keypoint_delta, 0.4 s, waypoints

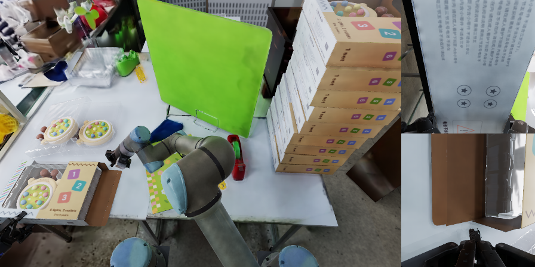R -456 961 592, -65 76 2, -76 -65 4, 1. L -740 956 333, 53 0 85, 0 -100 0, 77. Camera 997, -2 78 63, 100 2 0

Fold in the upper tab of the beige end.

R482500504497496501504502500 L500500500500540500500460500
